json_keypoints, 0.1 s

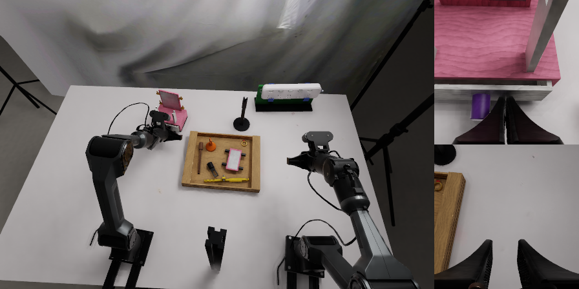R 269 -281 214, 58 5 -81, 6 -100 -2, 22. L 472 233 33, 69 -16 -71, -22 -98 0, 0. Camera -119 -6 930, 51 2 -86, 5 -100 0
{"right": {"points": [198.7, -286.2, 311.0, 267.4, -259.6, 213.9, 269.8, -301.7, 213.3]}, "left": {"points": [389.6, 251.4, 118.3, 469.8, 223.0, 33.1, 474.2, 242.5, 33.0]}}

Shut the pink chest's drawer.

{"right": {"points": [198.8, -286.2, 311.0, 267.5, -259.2, 214.0, 269.9, -301.7, 213.3]}, "left": {"points": [392.8, 250.6, 117.8, 473.3, 221.4, 33.1, 477.8, 240.9, 33.0]}}
